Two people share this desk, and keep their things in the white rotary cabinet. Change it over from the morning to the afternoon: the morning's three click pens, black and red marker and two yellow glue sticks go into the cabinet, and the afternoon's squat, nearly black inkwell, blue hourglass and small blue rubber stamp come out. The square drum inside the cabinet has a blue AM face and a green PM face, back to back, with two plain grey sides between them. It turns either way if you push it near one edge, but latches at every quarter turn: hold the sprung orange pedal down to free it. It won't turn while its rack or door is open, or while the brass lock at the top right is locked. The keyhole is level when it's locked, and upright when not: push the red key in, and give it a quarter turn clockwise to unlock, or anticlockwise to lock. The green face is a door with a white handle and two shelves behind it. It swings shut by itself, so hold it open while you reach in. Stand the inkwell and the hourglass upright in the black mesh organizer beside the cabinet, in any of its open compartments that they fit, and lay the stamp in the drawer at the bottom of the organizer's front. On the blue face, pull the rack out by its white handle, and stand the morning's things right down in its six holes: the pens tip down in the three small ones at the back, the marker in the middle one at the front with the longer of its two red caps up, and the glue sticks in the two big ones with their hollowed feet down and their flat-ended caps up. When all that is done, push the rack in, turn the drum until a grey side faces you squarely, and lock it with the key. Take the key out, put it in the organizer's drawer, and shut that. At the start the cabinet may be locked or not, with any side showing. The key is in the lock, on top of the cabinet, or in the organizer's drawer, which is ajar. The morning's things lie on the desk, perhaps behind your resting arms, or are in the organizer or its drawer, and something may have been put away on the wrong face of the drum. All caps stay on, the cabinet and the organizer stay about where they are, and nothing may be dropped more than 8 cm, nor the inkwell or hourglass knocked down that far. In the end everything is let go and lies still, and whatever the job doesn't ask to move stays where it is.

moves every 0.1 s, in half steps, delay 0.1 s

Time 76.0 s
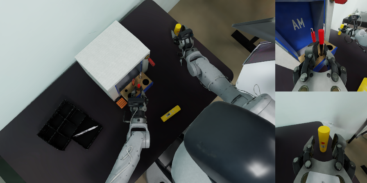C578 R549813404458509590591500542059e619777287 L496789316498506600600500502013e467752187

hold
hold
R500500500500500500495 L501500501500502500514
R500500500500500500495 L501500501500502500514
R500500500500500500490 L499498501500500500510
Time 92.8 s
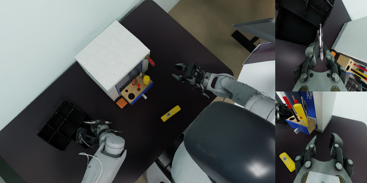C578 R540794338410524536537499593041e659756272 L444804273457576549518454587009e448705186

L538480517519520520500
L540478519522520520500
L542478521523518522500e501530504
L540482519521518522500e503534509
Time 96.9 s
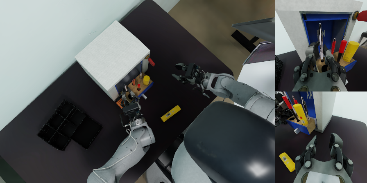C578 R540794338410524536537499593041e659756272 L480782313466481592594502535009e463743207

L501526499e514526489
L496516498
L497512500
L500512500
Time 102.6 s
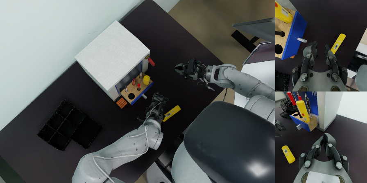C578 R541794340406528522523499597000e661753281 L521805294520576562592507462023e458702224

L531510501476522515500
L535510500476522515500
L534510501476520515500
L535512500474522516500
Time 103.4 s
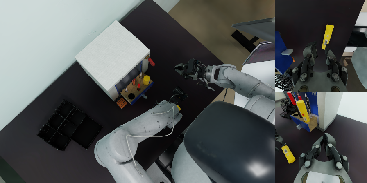C578 R541794340406528522523499597000e661753281 L535811290512598518573504431023e479696246

L533512499484514515500
L527510499486512511500
L514504503491506505500
L511504503494506506500e507528504
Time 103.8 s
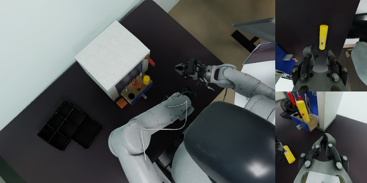C578 R541794340406528522523499597000e661753281 L541813289502600506565503424023e489700251

L511506497493506507500e506536503
L521506496491506505500
L518504499491506505500
L516506502493506507500e517532506
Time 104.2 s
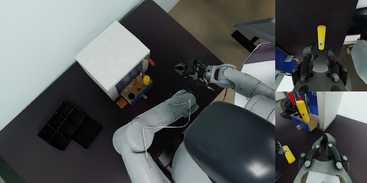C578 R541794340406528522523499597000e661753281 L542814289498600501562502421023e491704253

L511506500494506506500e507538502
L513504499
L506500500
hold
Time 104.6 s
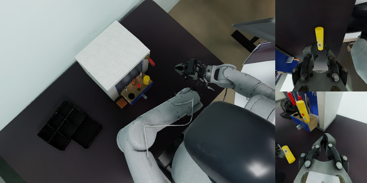C578 R541794340406528522523499597000e661753281 L545815288494600497559501419023e494709254

hold
hold
L494526503500498500530
L490546504500496500530
L489552503499496501519e497556491
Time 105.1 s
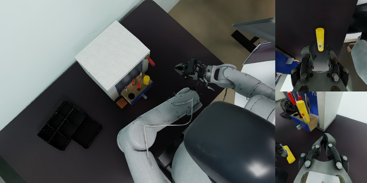C578 R541794340406528522523499597000e661753281 L544817289494600497559501420041e494711253

L494528500e492550488
L502524496
L501524501
L497528500
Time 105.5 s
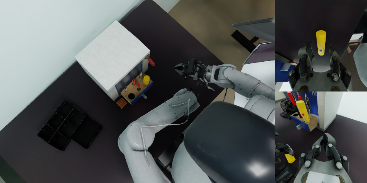C578 R541794340406528522523499597000e661753281 L543824289494600496560501420052e494719252

L499520499e495538489
L499516499e492540486
L503516497
L500516500
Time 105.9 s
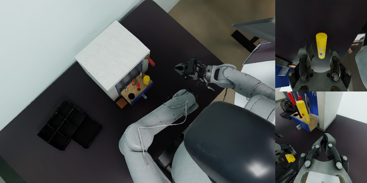C578 R541794340406528522523499597000e661753281 L543828289494600496560501420052e494725250

L499516501
L500518500e500528489
L501512499e499524490
L502506496
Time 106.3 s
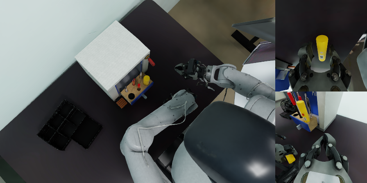C578 R541794340406528522523499597000e661753281 L543830290493600497560501420052e494728249

hold
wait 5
L500500500500498500495
L500500500500498500495
L500500500500500500490
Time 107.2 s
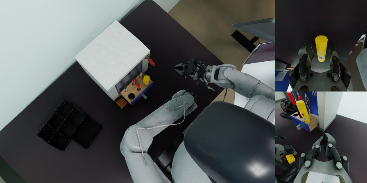C578 R541794340406528522523499597000e661753281 L543831289494600496560501420050e494729249

L500500500500500500490
L500500500500500500490
L500500500500500500490
L500500500500500500490
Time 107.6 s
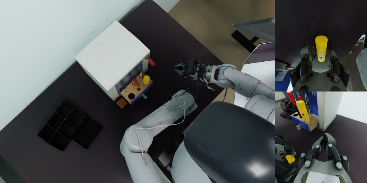C578 R541794340406528522523499597000e661753281 L543831289494600496561501420037e494729249

L500500500500500500490
L500500500500500500490
L500500500500500500495
L500500500500500500495
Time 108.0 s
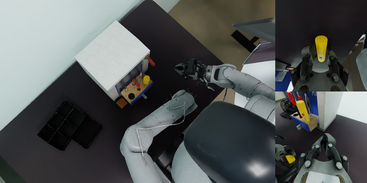C578 R541794340406528522523499597000e661753281 L543831289494600496561501420032e493729249

L497470500504500496495
L497440500507498493505
L487440504516496485500
L482456504525494479500e416490452
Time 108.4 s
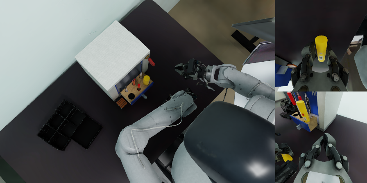C578 R541794340406528522523499597000e661753281 L543824289499600500561501421032e487726247

L470468501526492478500e411500435
L479472498526492475500
L476474498529490475500
L475474496529490475500
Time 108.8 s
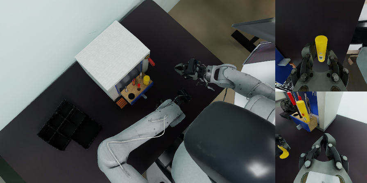C578 R541794340406528522523499597000e661753281 L538817291514597521566506426032e471724235

L475474496528490477500
L475474496526488478500
L475476496527486480500
L475478494527486480500e466522411
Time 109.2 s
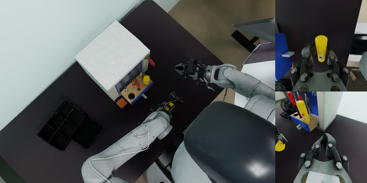C578 R541794340406528522523499597000e661753281 L533811292527586542574510433032e460725219

L476478492529486481500e474524412
L475476496529484481500
L476476495527484482500
L475478494529482484500
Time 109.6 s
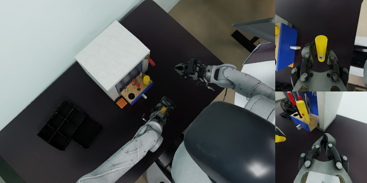C578 R541794340406528522523499597000e661753281 L528806292532570563582513444032e455729202

L478478494529482484500
L478480494527482485500
L473480495529480487500
L476478495529480489500
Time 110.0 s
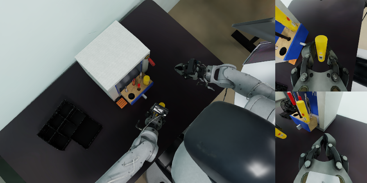C578 R541794340406528522523499597000e661753281 L522800292529550581590514459032e454732190

L475478494529480489500
L475474496530480491500e520534454
L469478499529478492500e522536460
L470476498529476492500
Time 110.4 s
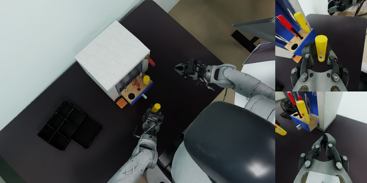C578 R541794340406528522523499597000e661753281 L516794292519529594596515476032e457738181

L469474499530476497500
L470474498530478499500
L470472501530478499500
L470470501530478502500
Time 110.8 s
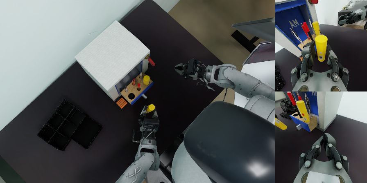C578 R541794340406528522523499597000e661753281 L510789292505509599598516494032e461743177

L467468501530478505500e539542480
L466466499530478505500e543544479
L460466499531478507500
L460464502529480511500
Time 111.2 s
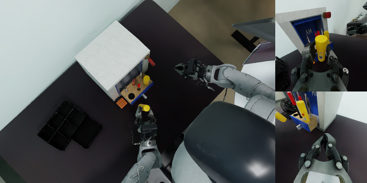C578 R541794340406528522523499597000e661753281 L502780292487484598597519516032e468752174

L464472515524482511500
L471482525518488508500e537534504
L482492519510494505500e533528497
L487504515
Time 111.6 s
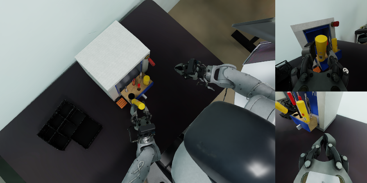C578 R541794340406528522523499597000e661753281 L495775295480468592593522528032e474758175

L494504520
L497502523
L494500520e520516503
L497502517e524518499
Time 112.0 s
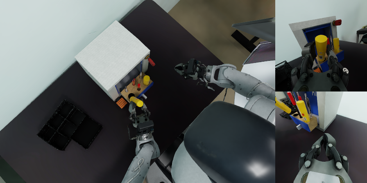C578 R541794340406528522523499597000e661753281 L494776298479467592593522529032e477760176

L494504514
L497504514
L497502514
L498498510e514510503
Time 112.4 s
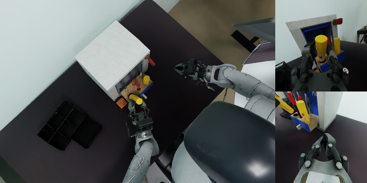C578 R541794340406528522523499597000e661753281 L493777301479468592593522529032e479762176

L500496506e513508499
hold
hold
hold
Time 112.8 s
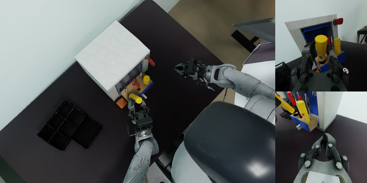C578 R541794340406528522523499597000e661754281 L493777301479467592593522529032e481763176

R481510480499502499500 L500508506503498500500
R463522458499506499500 L497520508
R456520448497504500500 L497524508
R455520449496506498500 L497516503
R453522451497508497500 L500510500e520510495
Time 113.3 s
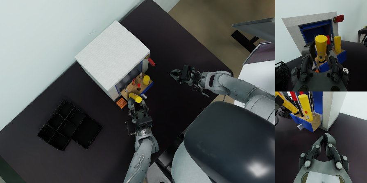C578 R535799333408530525526499596000e658757278 L493780303478466592593522530032e483765178

R455518449 L501510499e520510492
R460514458497504500500 L499508499497498497500
R466516464499506499500 L500504500494500494500
R466516461499506499500 L493498507485500484500
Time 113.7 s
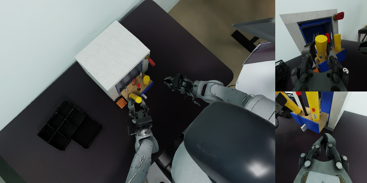C578 R527803325410533529530499595000e653762274 L493782303477468592593521530032e485766177

R466518461497504497500 L487498512475500477500
R478510477 L487494515474500475500e482486481
R490500493 L487494515475502474500e486488485
L484496515475500474500
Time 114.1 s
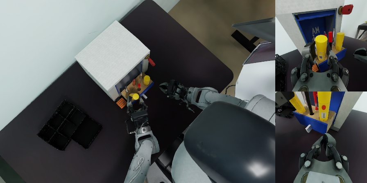C578 R523806319411534530532499595000e650765270 L490784306473489596595511528032e482763174

L483498517475500474500
L487494512485500484500
L491492508493500493500
L497500503
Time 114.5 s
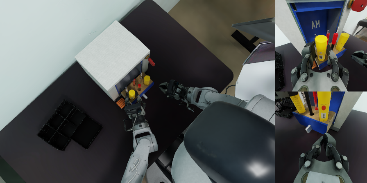C578 R522806319411534530532499595000e650765270 L487784308473507596596500527032e479761174

L499500501503500503500
L500508500
L501518499
L503516500
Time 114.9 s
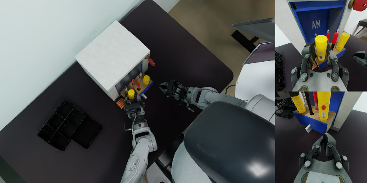C578 R522806319411534531532499595000e650765270 L487785308473507596596501527032e479761174

L503514500
L503514500
L503516500
L503516500
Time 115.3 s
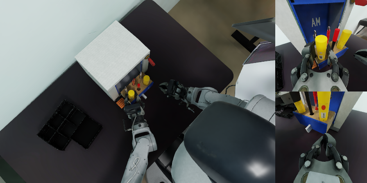C578 R522806319411534531532499595000e650765270 L487788308473506596596501527032e480762174

L503512500e513508496
L504508499e510506496
hold
hold
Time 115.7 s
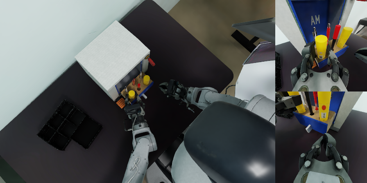C578 R522806319411534531532499595000e650765270 L487790308473507596596501527032e481763174

hold
L500502500500500497514
L500502500500500497508
hold
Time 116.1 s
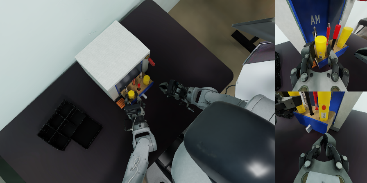C578 R522806319411534531532499595000e650765270 L487790308473507596596500527038e481763174

hold
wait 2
L509492472
L516484444
L514488454
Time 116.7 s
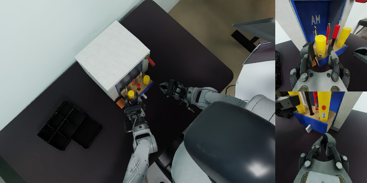C578 R522806319411534531532499595000e650765270 L488789305473507596596500527040e481762172

L502504462496500493500
L491510462495496486500
R472500491500504500500 L478522468492494480500
R442500483500506500500 L474528481492494477500
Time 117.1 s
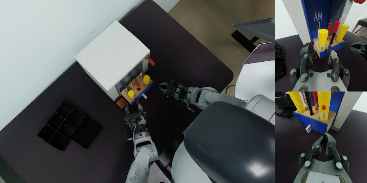C578 R522806319412535531533499594000e648766270 L488790297472512595595493529040e481760164

R436498476498504504500 L472524488493494481500
R449496501498506504500 L468532486491492476500
R461500523499508501500 L462540483488492470500
R464498534500510500500 L457542480488490470500
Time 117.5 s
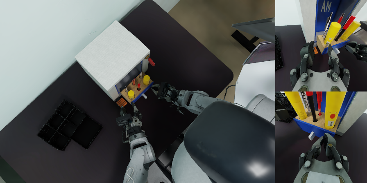C578 R511806318413534535537500593000e640771268 L482796294471523593591478534040e481759162

R462498533500510500500 L454542480488490470500e509498483
R462496533501508501500 L457544480488492467500
R462496533501508501500 L454542480488490467500
R465498533500508500500 L455540482488490470500
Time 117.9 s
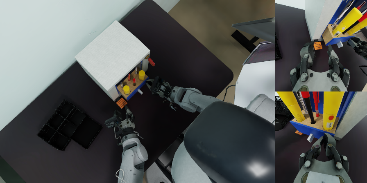C578 R505806325416534541544499590000e631775270 L474805291473537589581460542040e482758159

R468498530499508501500 L461536485489492474500
R477498522501506501500 L472526488492494483500
R478498518500506500500 L485510493496496493500
R480498516 L496502498
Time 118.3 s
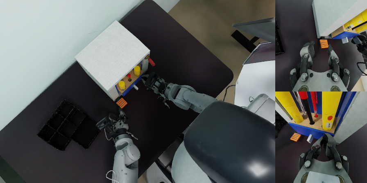C578 R499806331418534546548499587000e624778271 L468812288475547585571450549040e482758158

R480498516500504500500
R484498515
R490500507
R491500505501502501500
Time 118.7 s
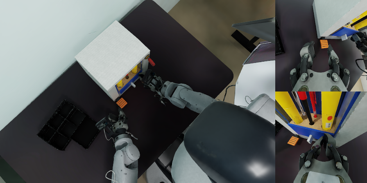C578 R496806334419534548551500586000e620779272 L468812288475547585571450549040e482758159

R490500507
R491500505500502500500
R493498507
R491500508500502500500
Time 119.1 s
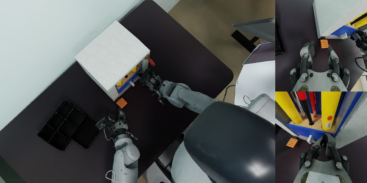C578 R495806335420534549552499586000e618779272 L468812288475547584571450549040e482758159

R491500508
R494500503
R496498504
R496496504
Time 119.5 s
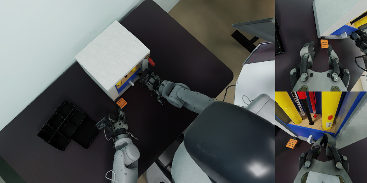C578 R494806335420534549552500585000e617779272 L468812288475547584571450549040e482758159

R496496504
R496498504
R496496504
R496496504
R496496504
R496496504
R496496504
R496496504
R496496504
R496496504
R492510488508500514500 L503502530500500500495
R489526471516500526500 L507504560500500500495
R492528469511500517500 L508498553503502500490
R501524480 L509502547503502500490
R500506494 L507508548500500500490
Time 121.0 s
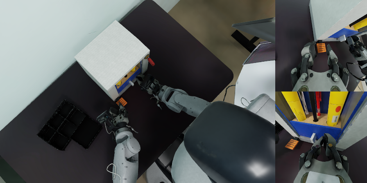C578 R493809332417521552553499585000e616779270 L469812296475547585571450549033e482761165

L510504548501500499490
L505514526501500499490
L503526509500500500490
L503526503500500500491
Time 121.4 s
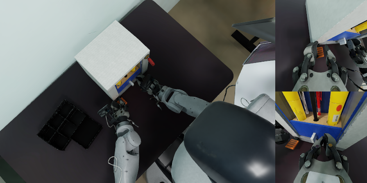C578 R492810332417521552553500585000e616779269 L469815303475547585571450549017e483764173

L504520504500500500492
L503516503500500500494
L504514502501500499495
L506516500500500500495
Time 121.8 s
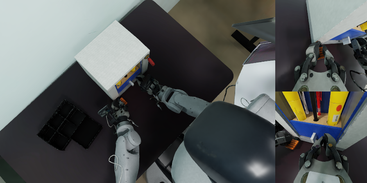C578 R493810332417521552553500585000e616779269 L469819304474547585571450549004e484765174

L507520499
L507520499
L506516497
L506510497
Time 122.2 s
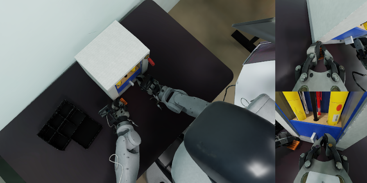C578 R493810332417521552553500585000e616779269 L469821304474546585572450549000e485765175

L506508497500502497505
L507506499
L504508496e510506499
L503508497e510506499
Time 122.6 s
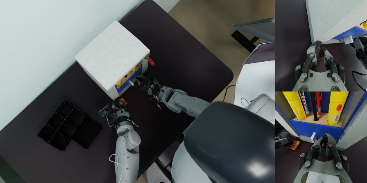C578 R493810332417521552553500585000e616779269 L469821304475546585572450548000e485765175

L503508497
L503508497
L504508496
L503508494
L502506496
L503506497
L503506497
L503506497
L503506497
R490502487 L503506497
R479506475 L503506497
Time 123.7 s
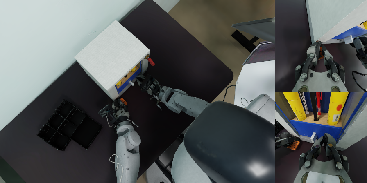C578 R492810331417521552553499585000e616779269 L469821304475546585572449548000e486766175

R471504470 L503504497
R470500474
R470496477
R468496475
